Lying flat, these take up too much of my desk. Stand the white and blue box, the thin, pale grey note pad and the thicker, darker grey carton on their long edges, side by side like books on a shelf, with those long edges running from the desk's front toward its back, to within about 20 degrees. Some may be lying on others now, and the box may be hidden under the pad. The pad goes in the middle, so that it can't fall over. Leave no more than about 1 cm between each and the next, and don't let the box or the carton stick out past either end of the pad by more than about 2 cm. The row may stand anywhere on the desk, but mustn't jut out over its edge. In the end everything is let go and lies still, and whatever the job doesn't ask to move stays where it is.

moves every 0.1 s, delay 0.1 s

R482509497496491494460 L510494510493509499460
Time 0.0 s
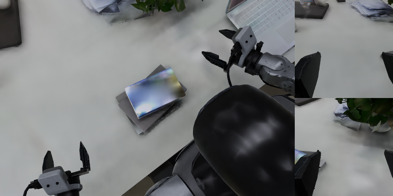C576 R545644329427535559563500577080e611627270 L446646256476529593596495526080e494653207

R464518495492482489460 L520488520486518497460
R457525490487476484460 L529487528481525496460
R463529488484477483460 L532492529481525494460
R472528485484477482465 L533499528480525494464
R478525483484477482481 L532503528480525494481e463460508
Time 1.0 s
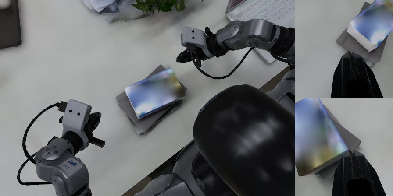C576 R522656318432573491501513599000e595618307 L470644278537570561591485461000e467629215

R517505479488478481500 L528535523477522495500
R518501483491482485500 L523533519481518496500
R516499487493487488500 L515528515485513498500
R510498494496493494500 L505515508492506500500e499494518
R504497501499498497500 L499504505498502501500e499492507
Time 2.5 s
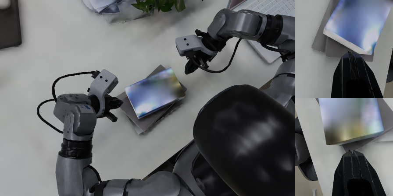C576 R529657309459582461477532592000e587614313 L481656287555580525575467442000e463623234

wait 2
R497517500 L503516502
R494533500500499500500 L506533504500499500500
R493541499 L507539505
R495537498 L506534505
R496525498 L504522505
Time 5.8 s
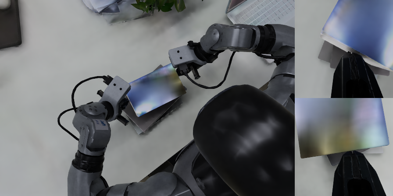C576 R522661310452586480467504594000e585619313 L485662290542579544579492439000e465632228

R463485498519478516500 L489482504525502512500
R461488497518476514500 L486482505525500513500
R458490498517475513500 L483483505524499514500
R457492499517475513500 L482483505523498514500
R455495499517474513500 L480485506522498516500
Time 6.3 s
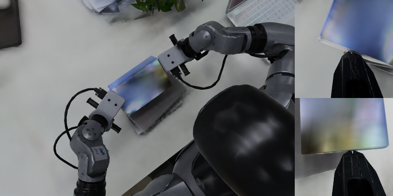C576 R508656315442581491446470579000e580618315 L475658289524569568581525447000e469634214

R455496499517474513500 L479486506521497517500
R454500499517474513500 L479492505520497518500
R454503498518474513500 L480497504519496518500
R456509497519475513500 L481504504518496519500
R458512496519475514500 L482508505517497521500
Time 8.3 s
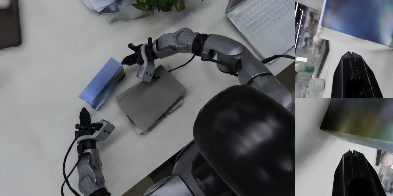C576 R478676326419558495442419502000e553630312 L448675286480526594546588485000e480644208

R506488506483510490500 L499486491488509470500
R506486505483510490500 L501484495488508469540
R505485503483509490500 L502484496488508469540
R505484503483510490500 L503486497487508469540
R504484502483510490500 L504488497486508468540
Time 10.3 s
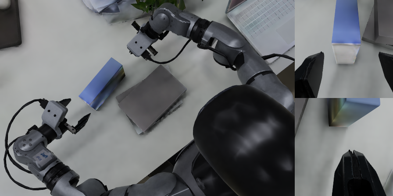C576 R486668332443580483429463560000e551624314 L450662286550553568581499441071e465632227

hold
L507508513500501500500
L513517525500503500500
L516522531
L515523527
L512519519
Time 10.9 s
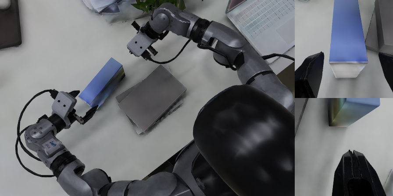C576 R486668332443580483429463560000e551624314 L455667294553551567579498439071e467635232

L510514516
L504507509499500502460
L501504504499500502460
L498501501499500501460
L500501500499500501460
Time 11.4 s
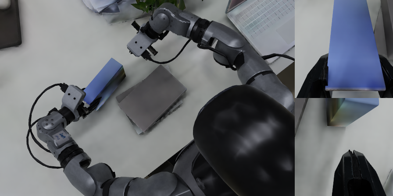C576 R486668332443580483429463560000e551624314 L458671299552552568580499439044e468637236

L500501500499500501460
L500501500500500501460
L493496514500491500490
L487491529500482500490
L481486532500473500490
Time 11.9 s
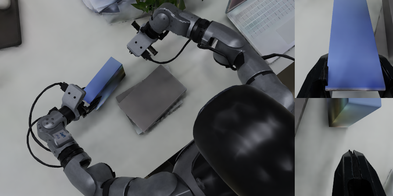C576 R486668332443580483429463560000e551624314 L457671301549553569582498443044e468637235

L479483527501471501490
L476484516502470500490
L474488509502469500490
L472491500502469500490
L471490496502469501490
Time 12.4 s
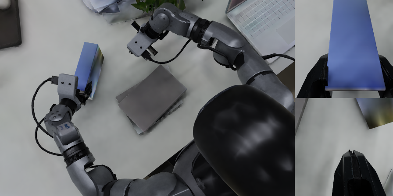C576 R486668332443580483429463560000e551624314 L448669308514556582599499484044e469639233

L471490491503469501490
L471490487503469501490
L473490483503470501490
L474489480503470501490
L477490477503470501490
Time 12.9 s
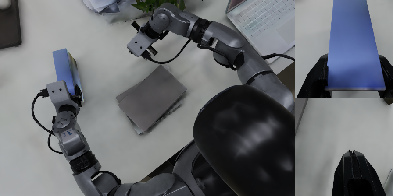C576 R486668332443580483429463560000e551624314 L436670302475556579595500530044e472643229

L479490474503469502490
L485496480502479502490
L490501486502490502490
L494504494501497502490
L496505499502499502490
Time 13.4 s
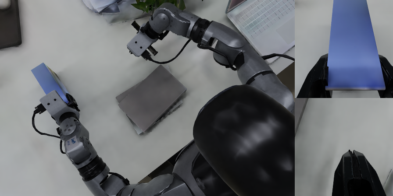C576 R486668332443580483429463560000e551624314 L430670294452556568582499558044e477648227

L497503500
hold
hold
hold
hold
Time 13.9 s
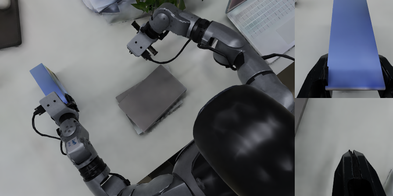C576 R486668332443580483429463560000e551624314 L429671294451554568581499559044e477649227

hold
hold
hold
L501500500500500500525
L501500500500500500525
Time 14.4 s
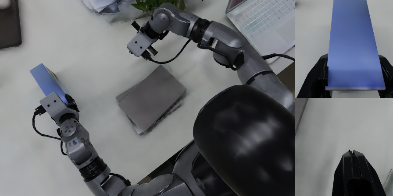C576 R486668332443580483429463560000e551624314 L429671294451554568581500558045e477649226

L501500500500500500522
L500500500500500500505
hold
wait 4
L503496495
L507492491
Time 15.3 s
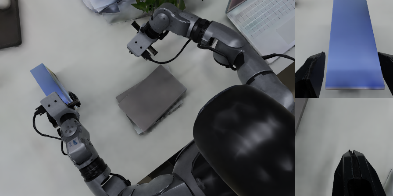C576 R486668332443580483429463560000e551624314 L430671294451554568581500558068e478649226

L510488487
L511485486
L511485486
L510485486
L509486487
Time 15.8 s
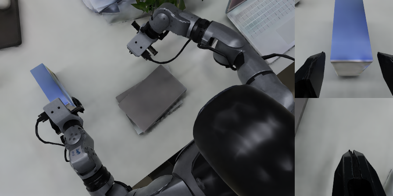C576 R486668332443580483429463560000e551624314 L434668288451555568581500558068e479650221

L509488487
L512486485
L514484481
R505493493497499497500 L516485491497511496460
R510486485494498495500 L517488503494522492460
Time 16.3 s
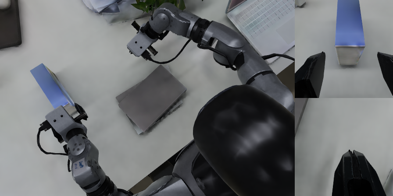C576 R486668332443581483429463560000e551623314 L438662282452554569582500558062e480649217

R516483480492498493500 L519495509492529489460
R518485477491498493500 L523502508491530486464
R524490479491498493500 L529507506491531485476
R528494481490498493500 L531507504492530486493
R533497484490498493500 L535510500492530486500
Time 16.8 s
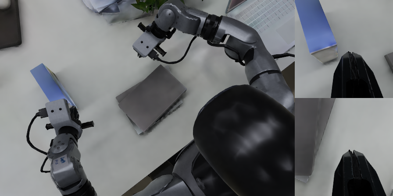C576 R495662325453584473425477561000e559621317 L448659285492567574598492518000e470636215

R535500486490498493500 L537511496491530488500
R541504489491498493500 L542512491491530488500
R543506490491498494500 L546514486491530488500
R546509493492498494500 L549514482492528489500
R545511494492498495500 L551513480492527490500
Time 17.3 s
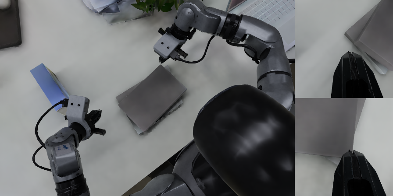C576 R513664321463585462422494562000e571620317 L467664282537573557593472475000e466628215

R537510497494498497500 L543509482495521492500
R528508498495498498500e516495497 L533507484495516494500
R514503499497499500500e507494499 L516502491498508498500
R508503500 L505501496499503499500
R503502499 L498499500
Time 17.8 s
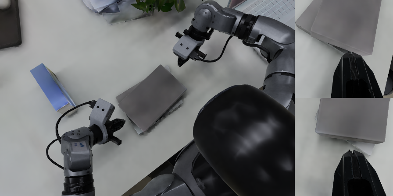C576 R525667319469584455420502560000e579619316 L482667275557572539580461454000e466628215

R502501501 L497499500
R502501502 L496499500
R501501501 L496499500
L497499501
L498499501
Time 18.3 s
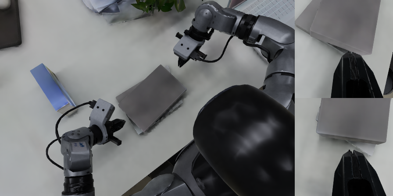C576 R526667319468583454420502560000e579619315 L482667275558572539580461454000e466628215

hold
hold
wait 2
R496513497 L502514502
R493526494 L505529504
R493534493 L506537505
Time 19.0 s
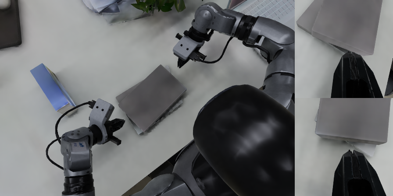C576 R525669318467582454421503561000e578620315 L482669276557572540580461455000e467629215

R496535495 L506535504
R498525496 L504525503
R499516497 L505516502
R498508495 L506508504
R495505492 L509504506
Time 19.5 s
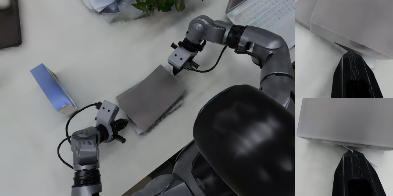C576 R522680317467583454421502561000e575626314 L484680277557572540581461455000e469635217

R492501489 L512498510
R489497486 L514494512
R491495489 L512493509
R492494489500497501500 L512492507502503498500
R492486490499496502500 L513484505503504497500
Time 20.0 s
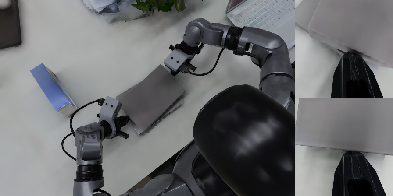C576 R521680315469584456423504564000e575626315 L485681280553575539583463459000e468636220

R492479490499496503500 L513476506504505497500
R492482490498496503500 L512478506504504497500
R492488489498495504500 L511486506504504496500
R491493489498495504500 L511492505504504496500
R491494490498495504500 L511493505504504496500
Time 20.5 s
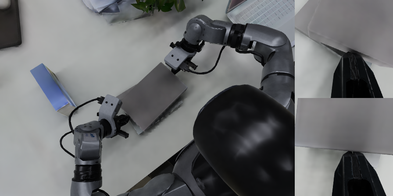C576 R521676316469585458424505565000e576623315 L485677280553575538583463458000e468634220

R491494490498495504500 L511493506504504497500
R491494490498495504500 L511493506504504497500
R491494490499495504500 L511493506504504497500
R491494490499495504500 L511493506504504497500
R491487490505495511500 L511486506511504503500
R491480490512495518500 L511479505518504510500
R490476492517495523500 L510473509524505515500
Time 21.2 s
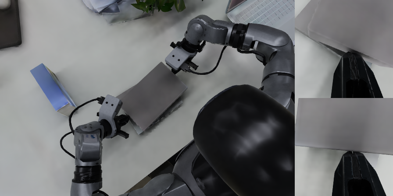C576 R521675315466585461424499564000e578622315 L485676280551576541584467457000e468634219

R487477495519495523500 L506472514526505517500
R484478502520494524500 L502474520526505518500
R482479504520494524500 L498476524526506519500
R480480508520494524500 L496477528526506519500
R479481510520494524500 L495479529526506518500
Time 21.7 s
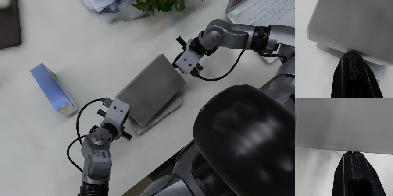C576 R519668320442580486430459559000e588618311 L483668284532571562586505449000e470633211

R478483512520494523500 L495482531525507518500
R478485514520494523500 L496485532525508518500
R478487515521495523500 L496488532524508518500
R478490514521495523500 L496490532524508518500
R479494512521494522500 L497494530524508518500e509521511
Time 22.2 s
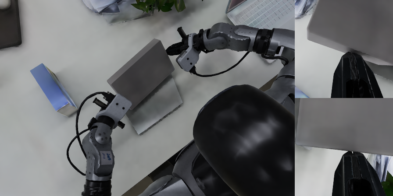C576 R513664331421561509447425540000e590620310 L476664296517556581577544454000e472637212

R480498511521494521500 L499497528524508518500e510522513
R483502507521494521500 L501500525524508519500
R485506504521494520500 L503503521523509520500
R489514499521494519500 L507508516524509519500
R492520495521494518500 L511514512524509519500
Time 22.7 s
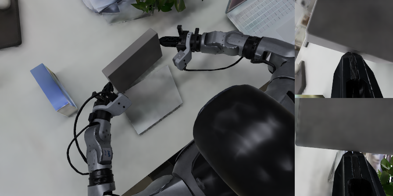C576 R507664341407529525473404511000e586629309 L470666306508532595557576470000e475645217

R495525490515494512500 L515519507517508513500
R496527488509494506500 L517520504510507507500
R496518487503494502500 L517511503506506502500
R494509486500494501500 L515506502502505500500
R496504491498494500500 L509502501500505499500
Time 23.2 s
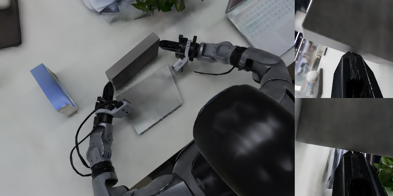C576 R507671342405510528487401492000e579637307 L469673308507515599542589484000e478648222

R498504498498494499500 L501498500501505498500
R503504501498495499500 L497499496501505498500
R508504503499496499500 L493499492501503498500
R511503504494498494500 L493494491493504491500
R512502505489499489500 L494489492486506484500
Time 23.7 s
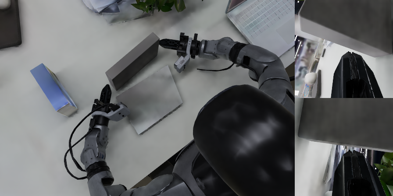C576 R509672344404511524487401494000e577636308 L467675306512517598542588480000e476647223

R512499504484500487500 L496480495481507479500
R508494502482499488500 L499476498480507477500
R508492501482499488500 L502474499480507476540
R509491500482500488500 L504474500479507476540
R509491500483500487500 L506475501479508476540
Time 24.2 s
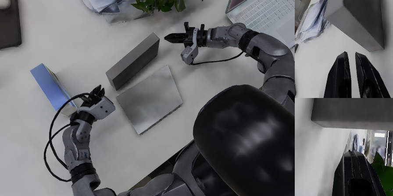C576 R515672348409536520467407515000e581630311 L463667303527541587560564451019e470639223

R507490499483500488500 L507477502478508476531e490487521
R506490499482500488500e500492503 L509481502477508476518
R508493499482501487500 L507482502476507476507
R505493500483501488500 L509487503476507477500
R503494499483501487500 L511494503476507477500
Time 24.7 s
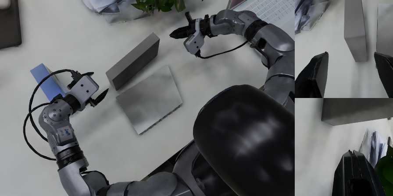C576 R519669348419557510450422538000e582625313 L465657305551554566567523429059e465632232

R502497499489501492500 L509499501484504484500
R501501498494501496500 L505501499492502492500
R500502497 L503500499497501497500
R500502498 L503498501
R500502497 L504497502
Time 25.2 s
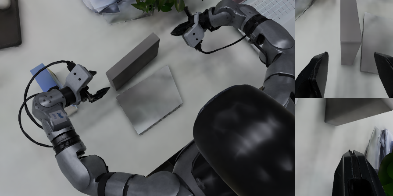C576 R520667349424565504445432548000e580624314 L466657305562556555566499425059e465629240

R501502498 L504497503
R500501498 L504497503
L502498502
hold
hold
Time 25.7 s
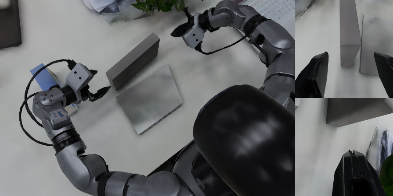C576 R520667348424565503444432548000e580624314 L467656305563555554566499425059e466629241

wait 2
L511507509501499500500
L522515519500497500500
L528521524
L526523522
L518521516
L512518512
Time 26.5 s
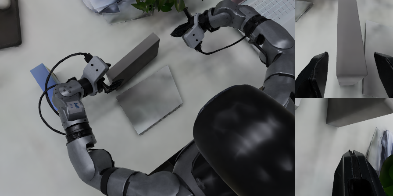C576 R520667348424565503444432548000e580624314 L477662313564554555566499425059e468633244

L504512505499499502460
L501507502499499502460
L498503500500499502460
L499503498499500501468
L499503498499500501469
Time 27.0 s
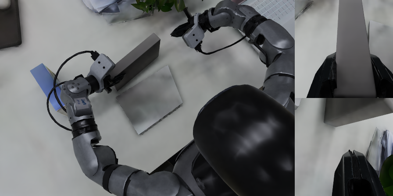C576 R520667348424565503444432548000e580624314 L479665316562554556567499426031e469634246

L499503498499500501469
L480499487499494501490
L462495476500489500490
L453490472500479500490
L457485476501473499490
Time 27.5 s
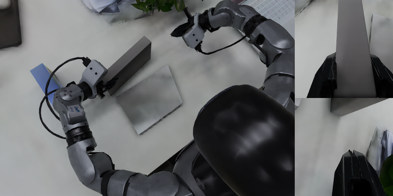C576 R520667348424565503444432548000e580624314 L471665310556557560573499432031e468634241

L466484483502471499490
L470484488503470499490
L476485493504470499490
L476487494504469499490e506508479
L480488497504470500490e508513486
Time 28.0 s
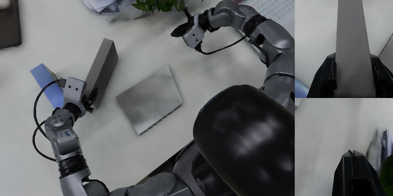C576 R520667348424565503444432548000e580624314 L457664302525558577596498471031e466633225

L481488498503469501490
L484489499503469501490
L488491500502469501490
L491493501502469501490
L492494502501469501490
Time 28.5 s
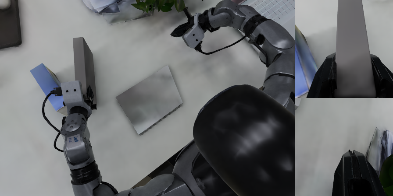C576 R520667348424565503444432548000e580624314 L451662301487557581599499517031e471641224

L495495503501469501490
L496496504500469501490
L490496504500478502490
L482498504500485502490
L477504501499492502490
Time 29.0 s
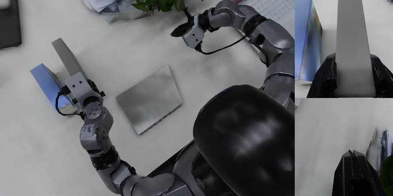C576 R520667348424565503444432548000e580624314 L449662304456557569584499554031e480651235

L479508502500496501490
L488509503
L494507503
L499503503
hold
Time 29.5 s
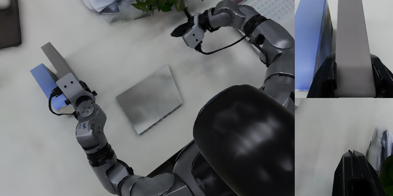C576 R520667348424565503444432548000e580624314 L442665304452558566581500559031e478649235

hold
hold
hold
hold
L501501500500500500514
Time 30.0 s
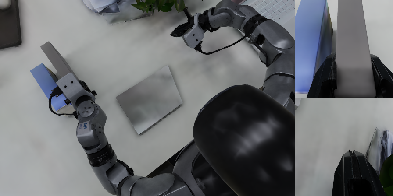C576 R520667348424565503444432548000e580624314 L442665304452557567581500559031e479650235

L501501500500500500513
L501501500500500500512
hold
hold
hold
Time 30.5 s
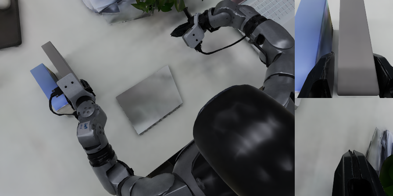C576 R520667348424565503444432548000e580624314 L442665304451557567581500559043e479650235

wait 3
L504496495
L508491489
L511488485
L513486485
L512487486
L512488486
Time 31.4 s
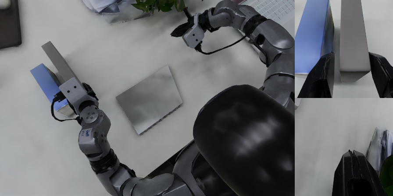C576 R520667348424565503444432548000e580624314 L445661299451556567581501559043e480651233

L511490487
L511491487e499500493
L513489485e498499492
L517487482
R492500489493502496500 L505501485499512494460
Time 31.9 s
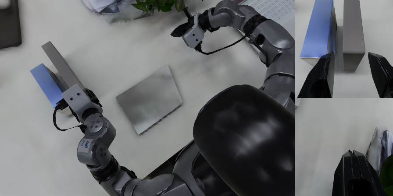C576 R520667348424565503444432548000e580624314 L449656293450556566580501560043e480651230

R484500478487504492500 L491517486497523489460
R481501469482505490500 L480528485495526488469e471462446
R484503467481506490500 L486529491497527486489
R492504467481506490500 L499527496499528485500
R498505468481507489500 L503525494498527485500
